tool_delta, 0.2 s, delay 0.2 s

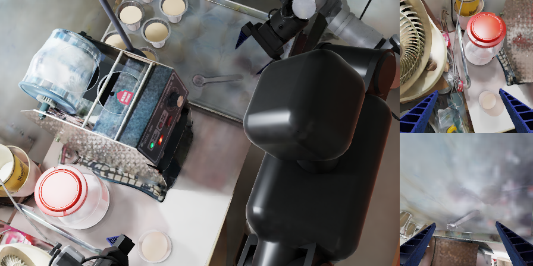R 155 1159 612, -48 87 -13, 65 25 -72, 103. L -229 907 -1, -49 80 35, 58 0 81, 103. Camera 1221, 0 95 30, 100 0 0

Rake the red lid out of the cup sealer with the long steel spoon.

R496522518493499523500
